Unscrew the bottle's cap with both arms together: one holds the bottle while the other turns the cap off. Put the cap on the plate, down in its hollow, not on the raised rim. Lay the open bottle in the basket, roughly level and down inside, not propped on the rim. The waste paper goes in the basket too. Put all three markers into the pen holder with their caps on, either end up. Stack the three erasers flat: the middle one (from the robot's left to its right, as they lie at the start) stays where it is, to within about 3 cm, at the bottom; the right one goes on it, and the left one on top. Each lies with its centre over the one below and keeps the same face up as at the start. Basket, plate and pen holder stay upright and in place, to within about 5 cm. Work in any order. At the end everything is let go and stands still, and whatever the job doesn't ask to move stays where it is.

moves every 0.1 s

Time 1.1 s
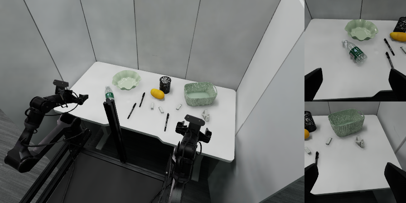C547 R548673375535549580592498461099 L401672426535551579593495463100

R499502504497498502460 L501502503496499501490
R498505508493496503460 L501504506493497502490
R496509515487494505460 L503508513486495504495
R494511520483493507475 L504509517481493504500
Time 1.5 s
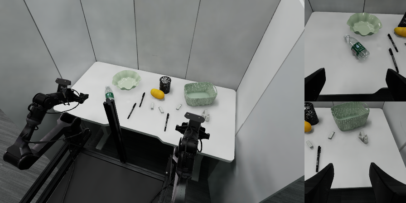C547 R547675378529558576594497466047 L401674429529560574594495467091

R493511523480493508488 L506510520478492503500
R493510524479493508500 L507511521478492502500
R492510526479494508500 L507512522477493501500
R492511527479495507500 L508512523477493501500
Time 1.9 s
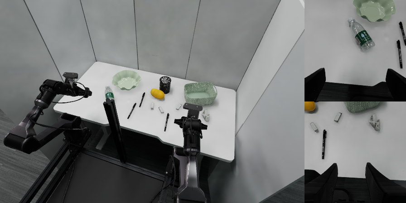C547 R544680386517578560597499474040 L402678436520579558597492478091

R494513529478497506500 L509513526477493500500
R492514532478496506500 L509515528477493499500
R490515536479497506500 L509516530477492498500
R490516538479498505500 L510516531478492497500
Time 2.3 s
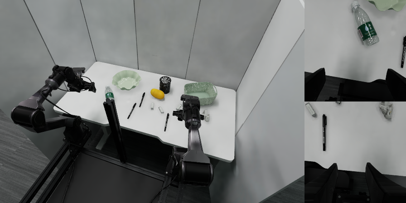C547 R542685396510592537598498479040 L404684445515592536599488488091

R492512529485499504500 L508512523485495497500
R492512529488500503500 L508512522487495496500
R490515532488501503500 L509513524487494496500
R490515537487501503500 L510514529486493496500
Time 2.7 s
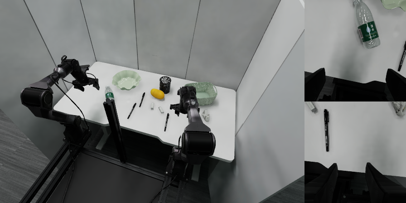C547 R539691406507598521598498480040 L407689453516596521599484496091

R489518540488502503500 L510517532486493495500
R489518540490502502500 L511518534486492494500
R489518539491503502500 L511518535487492494500
R492513528494502502500 L509513525490494495500
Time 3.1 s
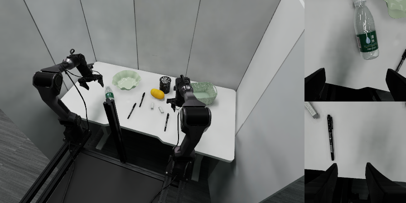C547 R536697418505600508598497479040 L409696465519598508598480507091

R492513528495503502500 L509513526492494495500
R491514531495503502500 L510515529492494494500
R490517537495504502500 L511518535491493493500
R492513527496503501500 L509514526493495494500
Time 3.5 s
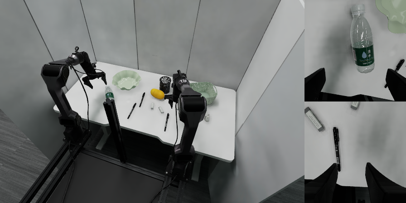C547 R533703429503600503597498477040 L412701475524597501596476514091

R492513528497503501500 L509514526494495494500
R491515531498503501500 L510515530494494494500
R490516534498504502500 L511517534494494493500
R492513527498504501500 L509514526495495494500
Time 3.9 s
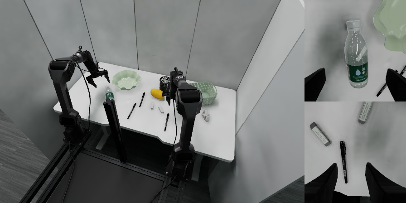C547 R530708439502600501597498474040 L414707485529596497594472521091

R493511523499503501500 L506507513497497496500
R494510520499503501500 L504501504498498498500
R494509519 L503498501
R495508516 L502498501
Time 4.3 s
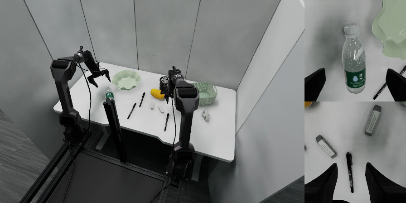C547 R528711446502600500596499472040 L415708487531595497593471523091

R496506513499502501500 L502499500
R497505510 L502499500
R497504508 L502500500
R497504508500502501500 L502500500
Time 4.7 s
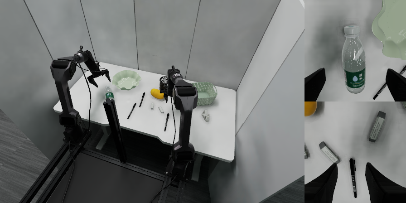C547 R527713449501600500596499471040 L415708487531595497593471523091

R497503508 L502499500
R497503508 L502499500
R498502506 L502499500
R498501504 L502499500
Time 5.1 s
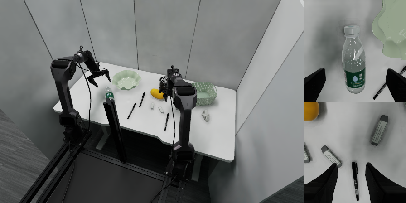C547 R527714451501600500595500470040 L415708487531595497593471523091

R499501502 L502499500
L502500500
hold
hold
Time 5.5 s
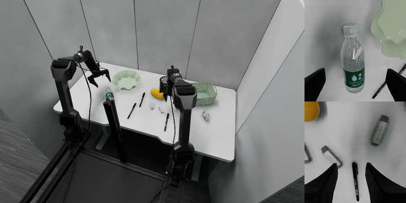C547 R527714451501600500595500470040 L415708487531595496593471524091

hold
hold
hold
hold
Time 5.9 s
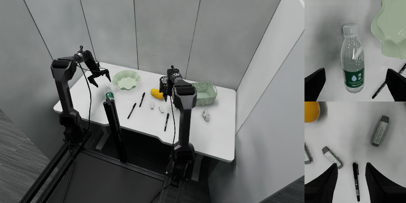C547 R527715452500600500595500469040 L415708487531595496592470524091

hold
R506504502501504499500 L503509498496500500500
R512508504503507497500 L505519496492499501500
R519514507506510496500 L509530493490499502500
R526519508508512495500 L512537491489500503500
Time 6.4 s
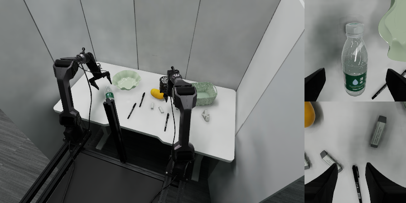C547 R528716452501600502593499464040 L416713486531594490592473528091

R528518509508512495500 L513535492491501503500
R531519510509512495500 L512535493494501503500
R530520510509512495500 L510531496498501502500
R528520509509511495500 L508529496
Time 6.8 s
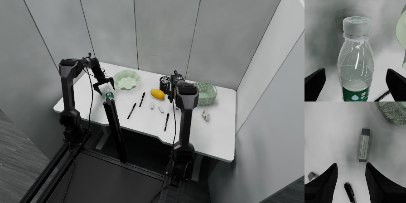C547 R537723455508599511586499449040 L420726483529594480593478530091

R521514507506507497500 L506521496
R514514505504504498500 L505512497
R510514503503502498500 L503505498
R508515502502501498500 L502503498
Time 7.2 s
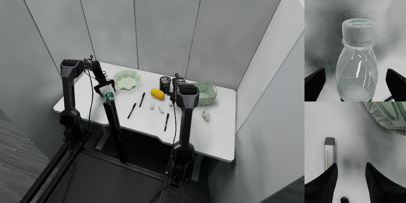C547 R541727457510598514583500444040 L421729483529594481593478531091

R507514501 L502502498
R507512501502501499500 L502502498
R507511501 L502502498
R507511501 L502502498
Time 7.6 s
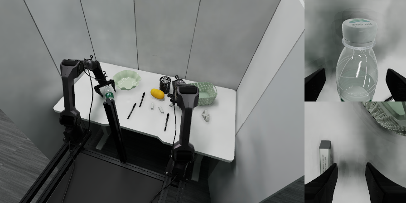C547 R542731457510598515582500443040 L421729483529594481593478531091

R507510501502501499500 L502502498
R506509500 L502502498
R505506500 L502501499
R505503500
